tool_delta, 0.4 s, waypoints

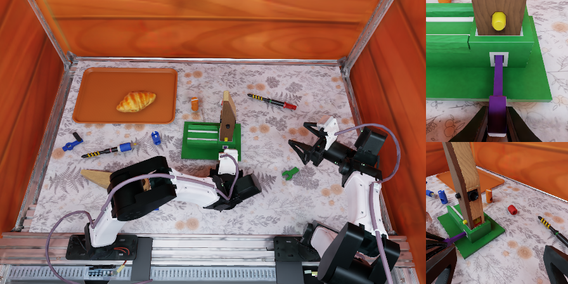R 272 745 432, -72 25 65, 67 1 74, 77. L 65 916 413, 4 53 84, 100 0 -4, 14. Camera 957, 2 88 48, 100 -3 0

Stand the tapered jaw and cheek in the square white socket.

R500500500500500499501 L507501515500504500486
